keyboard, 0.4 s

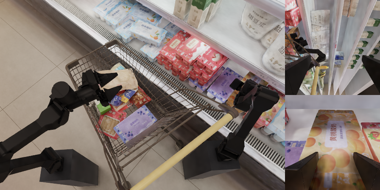R 634 1069 566, 60 50 62, 72 0 -69, 59. L -92 651 370, 90 -7 42, -8 -100 1, 86. Camera 1206, 0 90 44, 100 0 0

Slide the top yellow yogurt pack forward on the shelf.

R> a2 f3 s2 i1 l1
